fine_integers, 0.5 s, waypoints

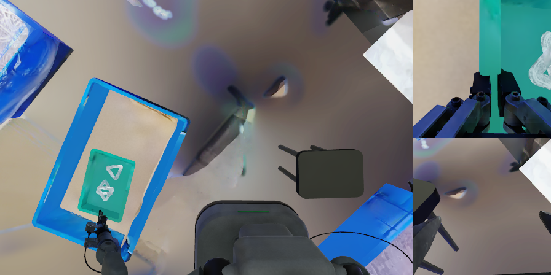R 295 -584 542, 73 38 -57, 46 -89 0, 101. L 0 803 94, 36 38 -85, 92 -30 25, 6. Camera 548 275 1615, -10 -3 -99, 0 -100 3
29510,-58353,54179,-25287,-6090,-13296,10140,32,80310,9420,-23269,-18015,-8242,627

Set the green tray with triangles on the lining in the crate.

29510,-58353,54179,-25287,-6090,-13296,10140,123,80856,6406,-23164,-17989,-8295,0
